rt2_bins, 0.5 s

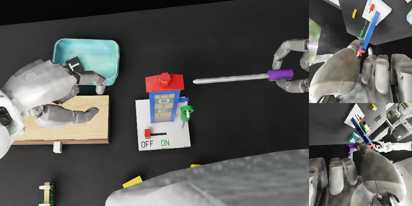R 403 -223 259, 7 61 -79, -99 11 -1, 17, tips -42 -83 195, -42 -108 196, -24 -79 96, -4 -83 91, 16 -88 80. L 413 128 252, -6 -59 -81, 91 -37 20, 26, tips -44 77 196, -43 110 196, -25 76 99, -5 79 94, 14 82 84. Camera 191 54 871, 31 -5 -95, -17 -99 0

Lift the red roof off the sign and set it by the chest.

0 128 128 128 128 128 128 230 128 128 128 128 128 128 128 128 128 128 128 128 128 128 128 126 122 166 107 154 141 180 128 128 128 128 128 128 128 128 128 128 128 128 128 128 128
